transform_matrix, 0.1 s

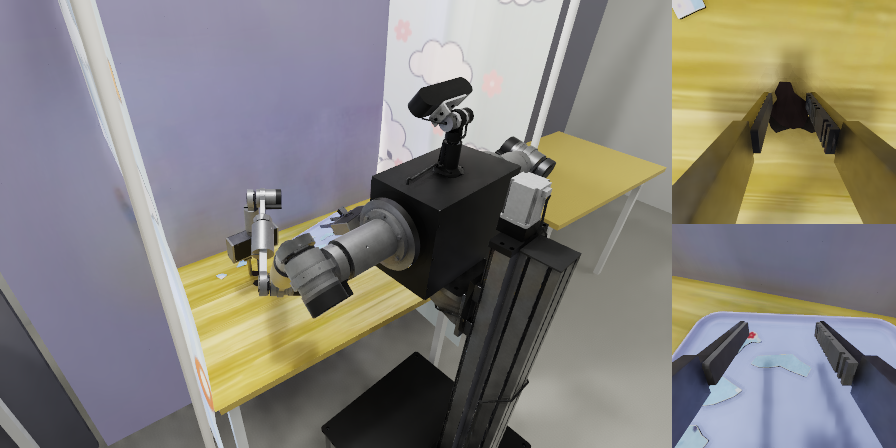R 553 -113 70, 86 19 -47, 21 -98 -1, 55. L 528 228 38, 15 -1 -99, -4 -100 0, 27. Camera -445 691 940, 63 -53 -56, -65 -76 0
right matrix: 0.456 0.209 0.865 0.553 0.092 -0.978 0.188 -0.113 0.885 -0.006 -0.466 0.070; gripper: 0.055
left matrix: 0.988 -0.045 0.146 0.528 -0.044 -0.999 -0.007 0.228 0.146 0.000 -0.989 0.038; gripper: 0.027

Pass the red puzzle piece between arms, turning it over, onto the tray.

right matrix: 0.457 0.209 0.865 0.553 0.092 -0.978 0.188 -0.113 0.885 -0.006 -0.466 0.070
left matrix: 0.985 -0.052 0.163 0.529 -0.050 -0.999 -0.019 0.226 0.164 0.010 -0.986 0.040; gripper: 0.022
